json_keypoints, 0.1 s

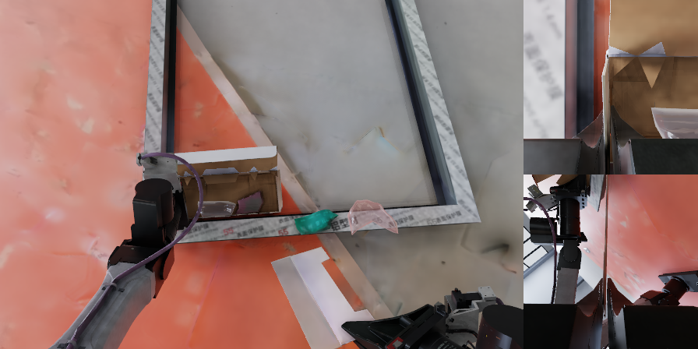R 219 -111 257, 53 53 -66, -68 -20 -70, 2. L 468 200 49, 76 5 -65, 8 -100 2, 2. Camera 222 16 810, 38 0 -93, 0 -100 0
{"right": {"points": [155.9, -175.7, 335.9, 226.6, -109.3, 264.3, 211.6, -113.7, 248.8]}, "left": {"points": [376.7, 194.0, 127.0, 468.7, 188.8, 49.4, 467.0, 210.9, 49.1]}}

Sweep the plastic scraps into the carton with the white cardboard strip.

{"right": {"points": [151.1, -177.1, 337.2, 222.0, -112.2, 264.6, 208.5, -116.4, 250.5]}, "left": {"points": [376.7, 194.1, 127.0, 468.7, 189.6, 49.4, 467.1, 210.1, 49.1]}}
